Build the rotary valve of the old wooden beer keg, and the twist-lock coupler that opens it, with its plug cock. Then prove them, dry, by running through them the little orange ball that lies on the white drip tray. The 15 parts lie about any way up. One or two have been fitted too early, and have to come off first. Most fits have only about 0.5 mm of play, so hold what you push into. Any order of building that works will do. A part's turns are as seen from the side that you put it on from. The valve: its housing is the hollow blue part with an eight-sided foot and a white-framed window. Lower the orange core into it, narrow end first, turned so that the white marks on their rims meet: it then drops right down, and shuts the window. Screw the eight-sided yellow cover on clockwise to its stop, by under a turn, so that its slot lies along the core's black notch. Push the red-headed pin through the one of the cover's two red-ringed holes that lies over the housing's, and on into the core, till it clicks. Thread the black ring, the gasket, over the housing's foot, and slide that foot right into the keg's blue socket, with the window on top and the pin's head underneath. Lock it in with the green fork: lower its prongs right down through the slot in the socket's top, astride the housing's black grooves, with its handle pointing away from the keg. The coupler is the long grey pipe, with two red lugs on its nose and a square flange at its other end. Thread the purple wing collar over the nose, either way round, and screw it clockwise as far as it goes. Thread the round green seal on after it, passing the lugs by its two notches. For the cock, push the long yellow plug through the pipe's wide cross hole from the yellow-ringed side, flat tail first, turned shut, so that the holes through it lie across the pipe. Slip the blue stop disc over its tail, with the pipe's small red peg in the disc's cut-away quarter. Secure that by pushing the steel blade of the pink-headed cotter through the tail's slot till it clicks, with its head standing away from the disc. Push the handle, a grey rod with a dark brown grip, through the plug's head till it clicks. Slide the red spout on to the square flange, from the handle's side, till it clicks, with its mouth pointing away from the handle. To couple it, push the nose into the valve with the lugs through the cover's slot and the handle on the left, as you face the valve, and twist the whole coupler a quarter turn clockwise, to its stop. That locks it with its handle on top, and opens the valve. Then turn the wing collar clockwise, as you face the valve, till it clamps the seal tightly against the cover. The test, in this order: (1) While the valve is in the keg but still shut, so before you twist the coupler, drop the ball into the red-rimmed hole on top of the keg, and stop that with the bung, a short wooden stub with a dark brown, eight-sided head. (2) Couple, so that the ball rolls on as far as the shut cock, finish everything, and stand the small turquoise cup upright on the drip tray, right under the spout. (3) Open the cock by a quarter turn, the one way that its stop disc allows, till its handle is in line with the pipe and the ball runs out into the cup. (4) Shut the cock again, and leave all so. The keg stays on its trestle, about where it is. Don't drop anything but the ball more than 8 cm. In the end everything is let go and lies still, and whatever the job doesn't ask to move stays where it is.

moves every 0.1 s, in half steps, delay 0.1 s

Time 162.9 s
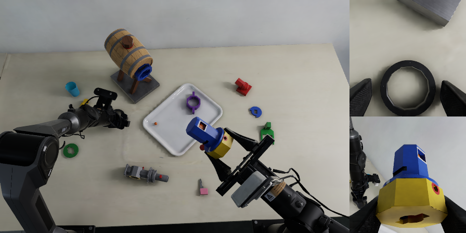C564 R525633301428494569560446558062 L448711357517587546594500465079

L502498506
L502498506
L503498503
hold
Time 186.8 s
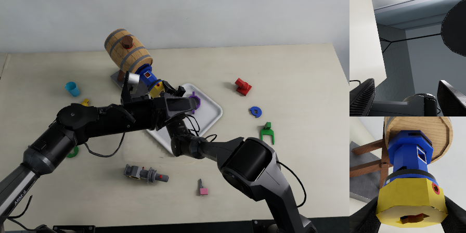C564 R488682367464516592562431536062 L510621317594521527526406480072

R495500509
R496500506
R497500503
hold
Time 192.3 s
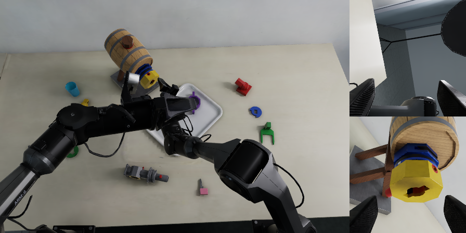C564 R484681367465518592561429537075 L510621317594521527526406480072

R500482496
R500482496
R500482496
R500484496
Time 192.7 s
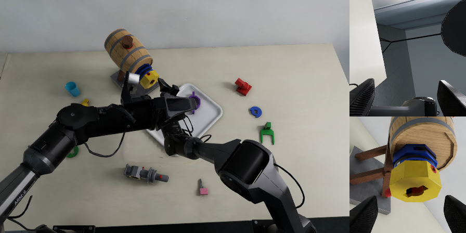C564 R484680366465517592561429536075 L510621317594521527526406480072

R501490497
hold
hold
hold
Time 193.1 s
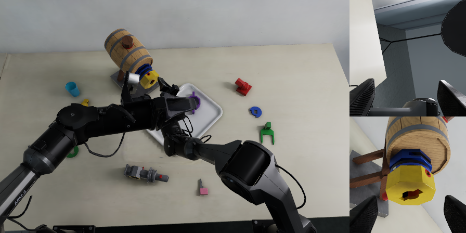C564 R484678366465515593562430535075 L510621317594521527526406480072

hold
hold
R513506505490498502460
R526512510481498506460
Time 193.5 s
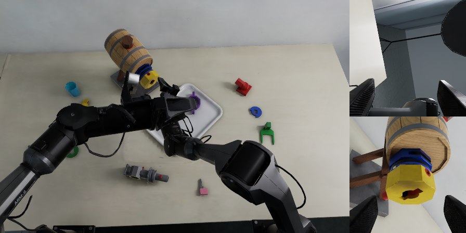C564 R484678366465515593562430535075 L510621317594521527526406480072

R546522515465496511473
R560530518457496512492
R569532514454496514500 L498522505502500510460
R571532508452498514500 L497542512504502520460
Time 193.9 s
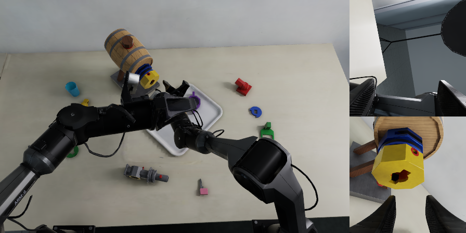C564 R492680368464529589567442546035 L510621317594521527527406480065

R573532503453502512500 L492566521505502533474
R574530501454504509500 L488584527507504541493
R553524497466502506500 L490568522505502533500
R557524495467504505500 L487570521505502533500
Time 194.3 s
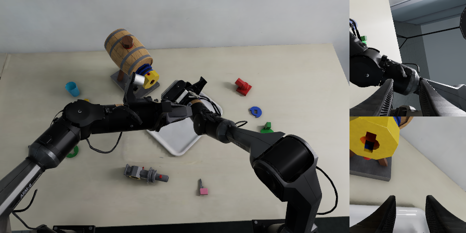C564 R503683369463545581572459555035 L509628319591533525539411476032

R566524496463508505500 L484576524504504535500
R558522497469506505500 L485564522504502529500
R564520496468510503500 L482570523504502533500
R570520496467512505500 L479574527504504535500
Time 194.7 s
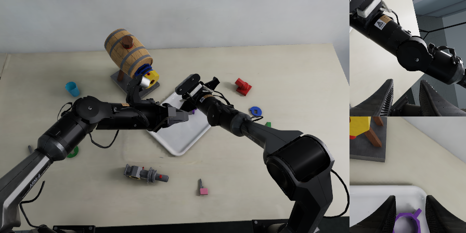C564 R513686369465557574577472558035 L507640321584548523553420473031

R561516495470510502500 L481564526505502531500
R567516495468514503500 L479568527505504533500
R572514495468516503500 L475574528506504534500
R564512496474514500500 L478564525505504531500
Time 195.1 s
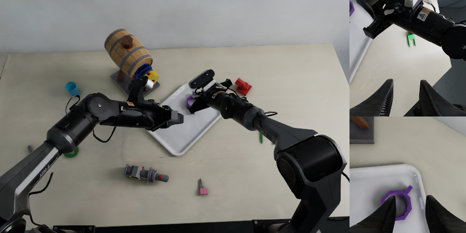C564 R525689368468569565583486555035 L504651325574563522567433469031

R569514494473516498500 L475566528505504533500
R577516491470518500500 L472570532506504534500
R569514492473516498500 L475562528506504530500
R573514488473516498500 L473566529505504533500
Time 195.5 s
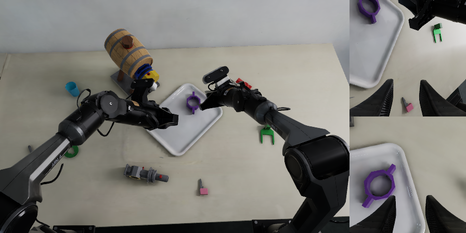C564 R536691367474578557588495547035 L500662329562575522577447465031

R576516485471518497500 L470568532506506534500
R568514486475516498500 L474560531505506531500
R570514481472518497500 L469562533505506533500
R575516476472520495500 L468566536506506534500
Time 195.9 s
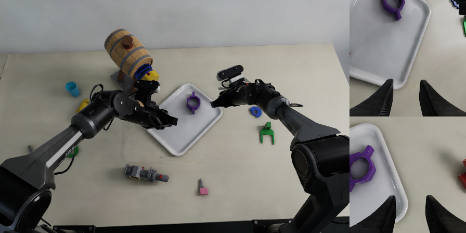C564 R546693365479585549592501538035 L496672333550584521583460461031

R568516477474518496500 L470560532506506530500
R571516474472520497500 L469564533507506532500
R572518471472520495500 L466566538507508532500
R568518471473520494500 L470558537506508530500
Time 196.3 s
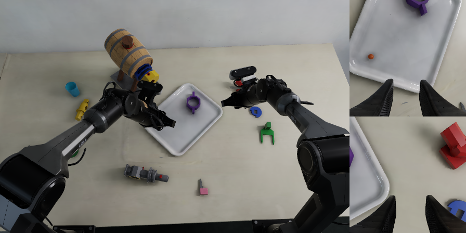C564 R557694361485591538597505525035 L491683339534592521587478456031

R568520466472520495500 L468562538506508530500
R571520463469520494500 L467564540507510532500
R567520463472520495500 L468562538506510530500
R569520457469522494500 L478540525504506520500
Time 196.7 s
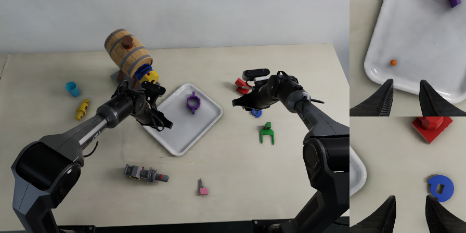C564 R568695357491596528599506512035 L486694344519596522587494451031

R564520457471520493500 L488518514504502509500
R561518459472520495500 L499504507
R544514470479512496500 L501500506
R536512473481510495500 L500500504
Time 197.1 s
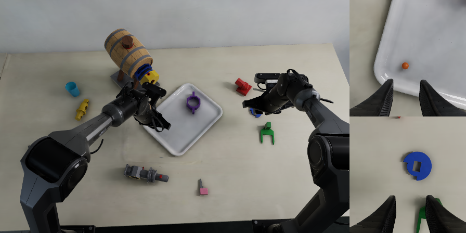C564 R577697352496599517600504500035 L484698346514597522586500449031

R533512475482508495500 L500500504
R532510473482510495500
R530510474483508496500
R529510477486506497500
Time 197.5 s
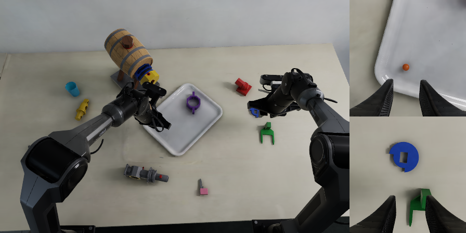C564 R580697349498599512600503494035 L484698346513596523586500449031

R526510480486506497500
R524510481486506497500
R524510479486506497500
R523510482488504497500
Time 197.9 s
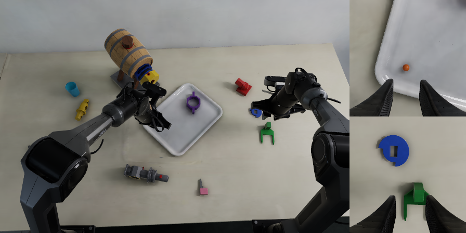C564 R583697347499600507599502490035 L484698347513596523586500449031

R518510486489502496500
R512510488490500498500
R510508489492500497500
R509508490493498499500
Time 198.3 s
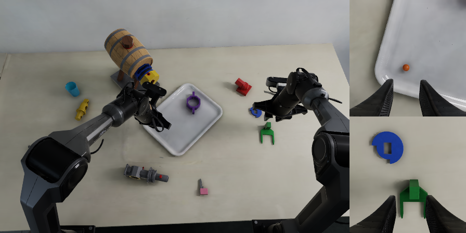C564 R584697346500600506599501488035 L484698347513596523586500449031

R509508492493498499500
R508506492493500499500
R507504495
R503502497
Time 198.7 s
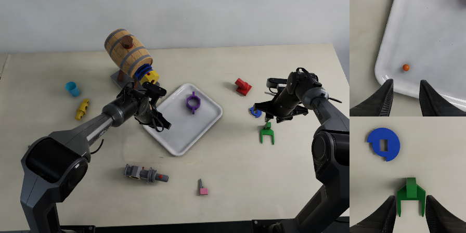C564 R585698345500600503599500488035 L484698347513596523586500449031

hold
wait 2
R500518500 L502518506
R498536501 L504538509
R497548499 L506546513
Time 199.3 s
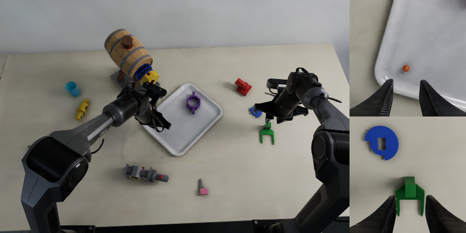C564 R586699345500600502599500488035 L484699347513596523586500449031

R498548501502498499500 L506544513
R498540501 L505536511
R499532503 L505526511
R497526503 L504518509
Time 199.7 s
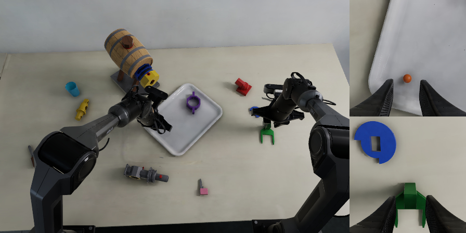C564 R586706344501600501599500488035 L485707348513597523586501450031

R497522503 L503516507
R496520502 L503514507
R498520501 L503514507
R498522501 L503514507
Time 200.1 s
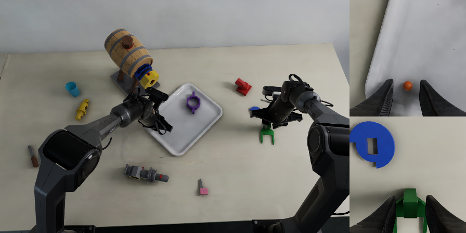C564 R586709344501600501599499488035 L485710349513596523586501450031

R498518501 L502510506
R498512501 L502506504
R498506501
R498504501
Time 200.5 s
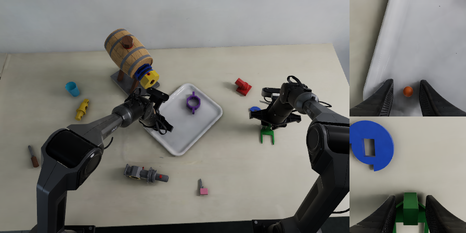C564 R586711344501600501599499488035 L486711350513596524586501450031

R498504501
R497504499
hold
hold
